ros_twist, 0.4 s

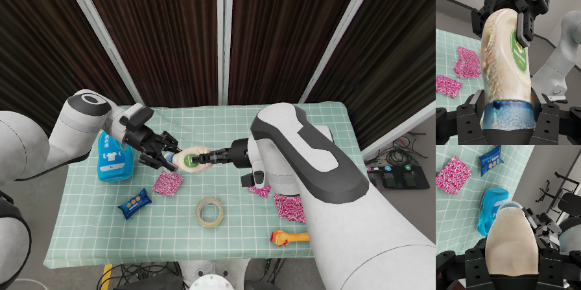R 435 38 287, 2 88 -48, -43 44 79, 38. L 439 115 250, -41 -87 -28, -86 26 45, 49. Camera 198 -37 890, 42 5 -90, 8 -100 -2

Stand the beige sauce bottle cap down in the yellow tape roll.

right_twist: {linear: {x: 0.002, y: 0.000, z: 0.000}, angular: {x: -0.02, y: 0.00, z: 0.00}}
right_gripper: {position: 0.000}
left_twist: {linear: {x: 0.003, y: 0.006, z: 0.002}, angular: {x: -0.02, y: 0.00, z: 0.00}}
left_gripper: {position: 0.085}
